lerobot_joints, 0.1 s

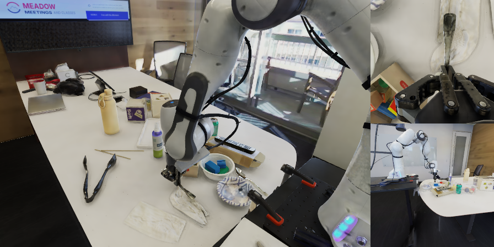R joints 22 48 -5 -121 1 167 15, 512 140 51, 0 -6 -100, -2 100 -6, 9. Camera 12 542 648, 67 -58 -46, -65 -76 2
{"j1.pos": 21.9, "j2.pos": 48.1, "j3.pos": -5.2, "j4.pos": -120.9, "j5.pos": 0.9, "j6.pos": 167.4, "j7.pos": 14.8, "grip.pos": 10}

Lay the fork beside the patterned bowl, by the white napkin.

{"j1.pos": 26.8, "j2.pos": 42.6, "j3.pos": -8.9, "j4.pos": -132.8, "j5.pos": 0.3, "j6.pos": 172.5, "j7.pos": 17.3, "grip.pos": 0}
